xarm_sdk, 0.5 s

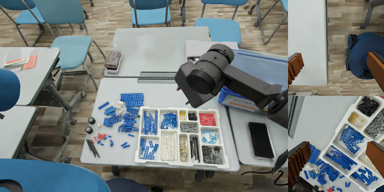R 437 -307 205, 26 13 -96, -80 -52 -29, 59. L 305 434 224, -2 -3 -100, 6 -100 2, 68. Camera 79 -212 749, 54 10 -84, 7 -100 -7
right.set_servo_cartesian([437.3, -307.3, 205.1, -163.3, -1.9, -57.5])
right.set_gripper_position(739)
left.set_servo_cartesian([305.3, 433.9, 224.5, 178.6, 1.2, 3.7])
left.set_gripper_position(850)

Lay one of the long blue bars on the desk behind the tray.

right.set_servo_cartesian([490.9, -187.7, 146.0, -159.0, 10.1, -70.0])
right.set_gripper_position(647)
left.set_servo_cartesian([305.3, 433.9, 224.5, 178.6, 1.3, 3.7])
